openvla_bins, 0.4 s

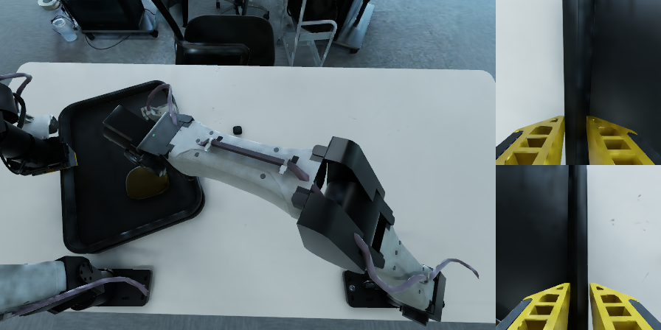R -160 -46 541, -12 -17 98, 93 -37 5, 16. L -453 -1 528, -17 27 95, 93 -28 25, 17. Camera 548, 0 -39 -92

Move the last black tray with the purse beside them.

128 128 128 128 128 128 0 127 128 127 128 128 128 0
